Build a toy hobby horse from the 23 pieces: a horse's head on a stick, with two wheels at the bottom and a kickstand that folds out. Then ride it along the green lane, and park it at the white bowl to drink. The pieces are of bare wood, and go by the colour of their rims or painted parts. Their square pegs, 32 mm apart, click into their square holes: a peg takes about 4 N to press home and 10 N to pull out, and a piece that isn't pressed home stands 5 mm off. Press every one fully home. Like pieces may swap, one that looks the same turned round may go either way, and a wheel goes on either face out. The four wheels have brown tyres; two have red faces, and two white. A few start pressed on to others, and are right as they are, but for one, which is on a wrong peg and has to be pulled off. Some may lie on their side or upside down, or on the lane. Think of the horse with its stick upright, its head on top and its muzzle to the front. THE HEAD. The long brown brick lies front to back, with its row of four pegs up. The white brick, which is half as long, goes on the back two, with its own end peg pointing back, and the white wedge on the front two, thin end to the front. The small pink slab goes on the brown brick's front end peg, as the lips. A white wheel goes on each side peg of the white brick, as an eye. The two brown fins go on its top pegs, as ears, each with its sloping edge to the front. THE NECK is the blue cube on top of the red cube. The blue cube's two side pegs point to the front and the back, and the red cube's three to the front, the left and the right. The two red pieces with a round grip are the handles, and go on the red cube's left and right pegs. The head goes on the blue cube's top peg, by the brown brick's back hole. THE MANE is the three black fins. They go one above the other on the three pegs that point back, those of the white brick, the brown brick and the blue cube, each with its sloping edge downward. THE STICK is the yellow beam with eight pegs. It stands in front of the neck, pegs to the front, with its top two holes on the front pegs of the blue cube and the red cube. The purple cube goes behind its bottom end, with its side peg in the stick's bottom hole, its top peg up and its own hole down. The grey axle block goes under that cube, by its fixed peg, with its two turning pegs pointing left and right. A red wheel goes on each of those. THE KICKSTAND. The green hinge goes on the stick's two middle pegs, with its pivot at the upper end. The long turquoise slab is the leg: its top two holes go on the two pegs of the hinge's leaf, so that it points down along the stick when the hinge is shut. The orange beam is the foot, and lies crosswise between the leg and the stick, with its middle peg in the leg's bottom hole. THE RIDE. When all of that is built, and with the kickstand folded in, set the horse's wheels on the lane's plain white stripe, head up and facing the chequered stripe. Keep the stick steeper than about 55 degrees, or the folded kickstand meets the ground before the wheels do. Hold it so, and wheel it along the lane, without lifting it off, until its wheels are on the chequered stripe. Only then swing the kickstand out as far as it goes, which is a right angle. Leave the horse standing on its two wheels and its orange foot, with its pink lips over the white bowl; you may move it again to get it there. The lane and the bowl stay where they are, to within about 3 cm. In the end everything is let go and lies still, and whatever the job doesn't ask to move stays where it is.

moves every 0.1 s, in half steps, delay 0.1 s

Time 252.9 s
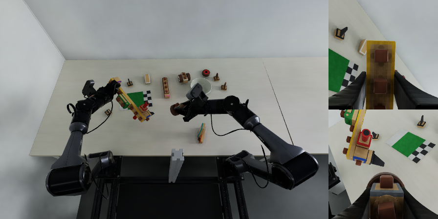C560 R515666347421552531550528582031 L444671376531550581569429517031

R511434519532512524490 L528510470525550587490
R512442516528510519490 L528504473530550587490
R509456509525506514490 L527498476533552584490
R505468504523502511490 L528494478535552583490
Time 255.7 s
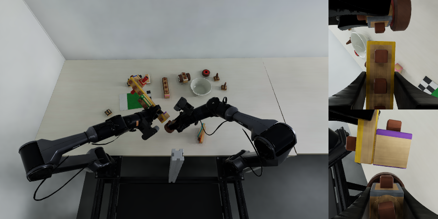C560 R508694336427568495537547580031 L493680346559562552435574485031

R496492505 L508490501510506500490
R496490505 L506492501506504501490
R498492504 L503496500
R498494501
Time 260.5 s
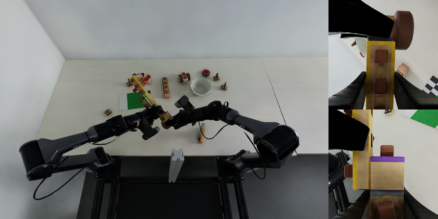C560 R504690339420560507544551573031 L495679346561560553435575490031

R495468531508502501490 L508514484496504501490
R492466530503504498490 L508514484494504499490
R492474520501508502490 L504508492497502500490
R494484512502508506490 L500502497501502502490
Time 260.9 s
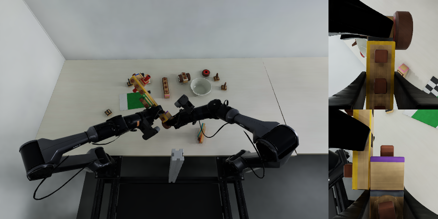C560 R505690340421562505544550575031 L495679346561560552436576489031

R498494501503506505490 L498498501503502500490
R504504488501502502490 L496494505504500499490
R503502490 L498494504
R503502493 L498494504
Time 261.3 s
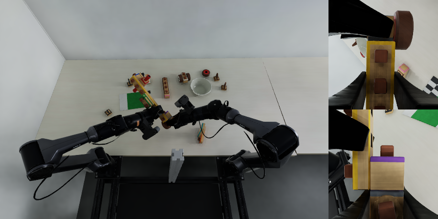C560 R505690340421560506544552573031 L495679346561559552435576489031

R501502492 L498496504
R501502492 L498496504
R501502492 L497496502
R503502490 L497496502
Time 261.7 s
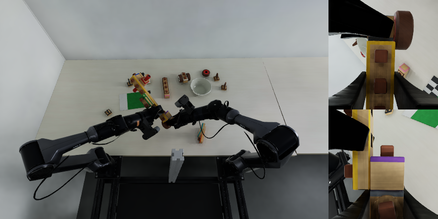C560 R505690340420560506545551573031 L495679347561559553435576490031

R501502492 L497496502
R501502492 L497498502
R501504492 L497498502
R500504493 L497498502
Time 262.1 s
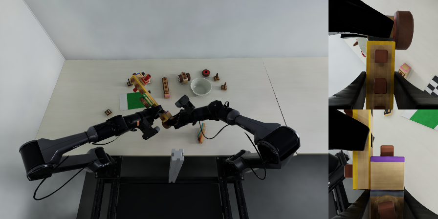C560 R505690340421560508545550574031 L495678347561559553436576490031

R500504493
R501504494
R501504494
R502504496
R500504497499498498521
R500504497500500500521
R502502499500500500516
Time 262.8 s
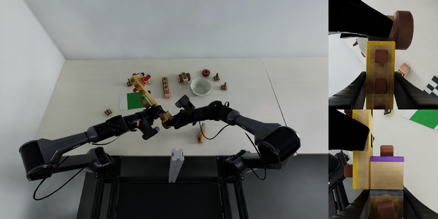C560 R505690340421560508546550573049 L494680346560561552434574489031

L508486504
R498498497 L512480504504502492490
R498498497 L512482504503502493490
R498498497 L511484502503502493490
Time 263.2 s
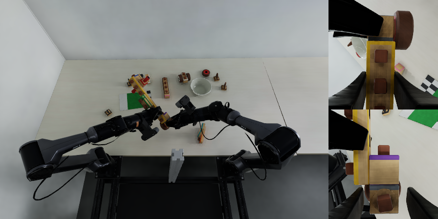C560 R505690340421561508546550573050 L494680346559561552433574489031

R506488498 L508486501
R516480498 L506492501
R537462501 L503496500
R552446505501500502500
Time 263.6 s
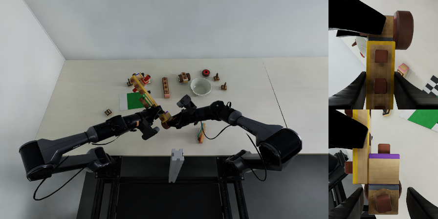C560 R507688340421560509546550574050 L495679346561559553435575490031

R546428541512504499500
R533418574521508495500
R527416611527514490500
R527420631528518488500
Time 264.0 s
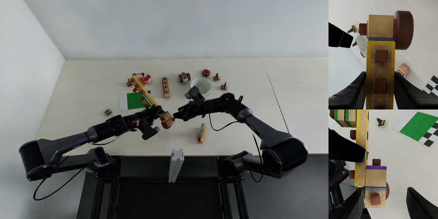C560 R515674351422559518549542576050 L495679346561559552435576490031

R533446643521520485524
R540468650514524482524
R548498655506526481511
R554518655502526479500
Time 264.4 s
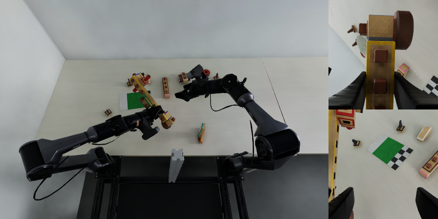C560 R520667374429563532560529575073 L495679346561559552435576490031

R563534654499528478500
R569540652499528478500
R575544648499528478500
R580548644501528480500
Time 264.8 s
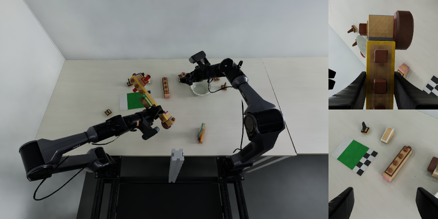C560 R530674398443572540572521566073 L495679346561559552435576490031

R587552640501528480500
R592556636502528482500
R595564627502528482500
R596572621502528482500
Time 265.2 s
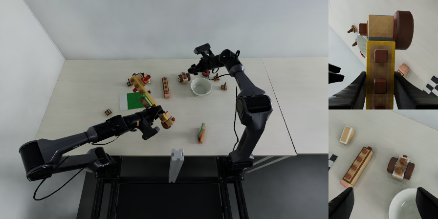C560 R542683417455577545581515556073 L495679346561559552435576490031

R595584609499526481500
R595594602497526482500
R593602589496524483500
R588606580495522486500
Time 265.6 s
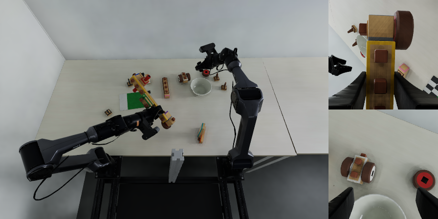C560 R559701435471583548590506544073 L495679346561559552435576490031

R577596563496518488500
R567586553497516490500
R552566539499512491500
R541550530500510493500
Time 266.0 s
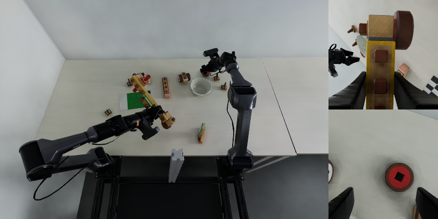C560 R570717443479587545593503537073 L495679346561559552435576490031

R525524521502508496500
R514506517503506498500
R508496514506504498500
R506494513506504498500
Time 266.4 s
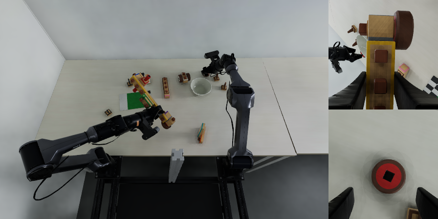C560 R572721444481588545594502535073 L495679346561559552435576490031

R505496511
R505496511
R505498507
R503498505
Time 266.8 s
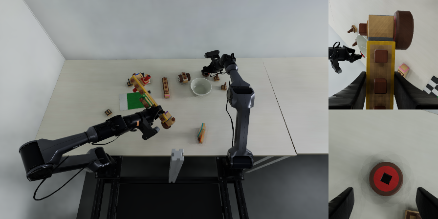C560 R572721445482587546594501534073 L495679346561559552435576490031

hold
hold
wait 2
R495514506500502500500
R489528513500506500500
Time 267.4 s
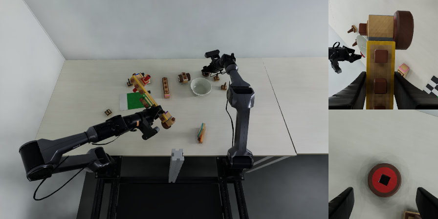C560 R573721445483587547594501533073 L495679346561559552435576490031

R487538519
R485544520
R485540520
R484536519
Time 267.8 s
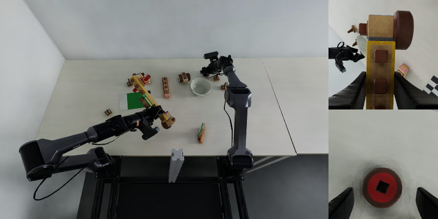C560 R572727448484587547595501530073 L495679346561559552435576490031

R488524514
R490518507
R491510501
R492504499
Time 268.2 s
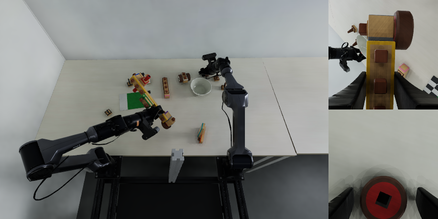C560 R571731451485586548595500530073 L495679346561559552435576490031

R492502499
R490502497
R490502497
R492504496
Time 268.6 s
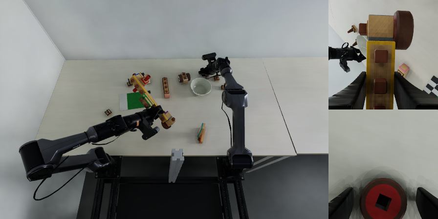C560 R571731451485586548595500530073 L495679346561559552435576490031

R495502496
hold
hold
hold
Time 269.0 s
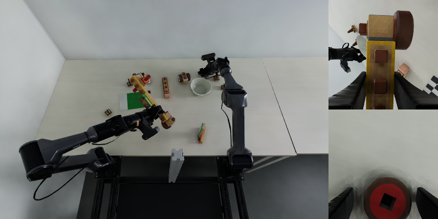C560 R570732451484587547595501531073 L495679346561559552435576490031

hold
R500500500498500501460
R500500500498500501460
R502500499500500500460
R503500500500500500460
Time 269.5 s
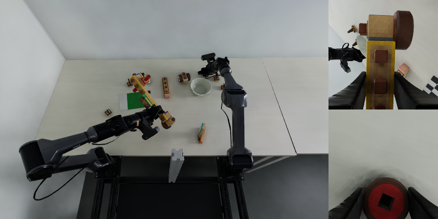C560 R570732451484587547595501531051 L495679346561559552435576490031

R503500500500500500460
R503500500500500500460
R503486500
R503470500503500500490
R497440500 L500502503
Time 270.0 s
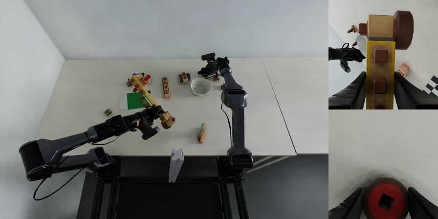C560 R570731451484587546595501531051 L495679346561559552435576490031

R492410499503498500490 L499504506
R457392484505486504490 L494504526504494499490
R421382472507476507490 L489504547509490499490
R391388457510466510490 L484506560512488499490
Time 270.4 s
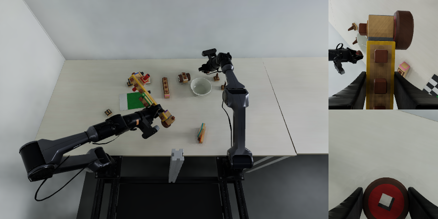C560 R567717449481586547594502535051 L494678350560558556437577489031

R367400445508460511490 L480510566513490501490
R361418429506456513490 L477514565513490501490
R363426421505456514490 L474518563512492504490
R364438412503456515490 L473522559511496505490
